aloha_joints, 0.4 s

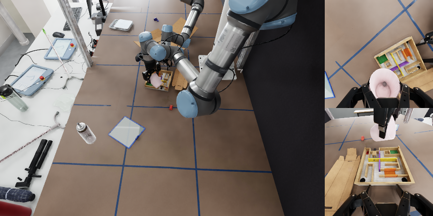R joints 24 -48 68 -30 106 5, 414 62 13, 11 58 -81, 98 -18 0, 79. L joints -41 -124 -96 -79 -118 -15, 466 234 96, -11 9 -99, -65 -76 0, 75. Camera 372 1111 1020, 2 -57 -82, -100 -3 -1
[-0.707, -2.166, -1.682, -1.387, -2.068, -0.254, 0.86, 0.417, -0.837, 1.180, -0.517, 1.856, 0.090, 0.91]

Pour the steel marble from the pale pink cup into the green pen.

[-0.711, -2.382, -1.400, -1.111, -2.122, -0.074, 0.40, 0.417, -0.837, 1.180, -0.517, 1.856, 0.090, 0.91]
